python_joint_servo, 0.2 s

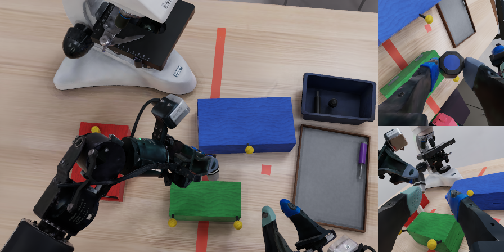R joints -29 34 -27 78 27 25 59, 182 -113 163, 83 54 13, 54 -73 -43, 34. L joints -5 -25 21 101 -65 -8 62, 251 2 163, 21 -78 -59, -48 -61 63, 26. Camera 37 13 890, 35 3 -94, 9 -100 0
right.servo_j([-0.510, 0.594, -0.476, 1.358, 0.469, 0.439, 1.033])
right.gripper.move(0.034)
left.servo_j([-0.092, -0.433, 0.371, 1.770, -1.127, -0.135, 1.086])
left.gripper.move(0.026)

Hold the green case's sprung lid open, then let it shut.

right.servo_j([-0.602, 0.681, -0.479, 1.529, 0.568, 0.309, 0.838])
left.servo_j([-0.002, -0.519, 0.347, 1.799, -1.039, -0.289, 0.970])
left.gripper.move(0.015)
